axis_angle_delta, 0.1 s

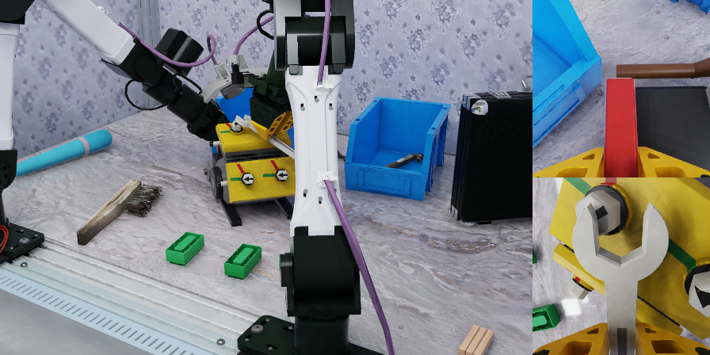R 307 -45 154, -14 21 -97, 97 -14 -18, 14. L 417 111 86, 56 -51 -65, -68 -73 0, 16. Camera -575 -594 513, 78 49 -39, 53 -85 -1

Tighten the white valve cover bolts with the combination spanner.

right position: -1.1 0.7 -0.8; rotation: -0.40 0.57 0.72 2.3; gripper: 0.0
left position: 0.0 0.0 0.0; rotation: 0.13 0.20 0.97 0.1; gripper: 0.0
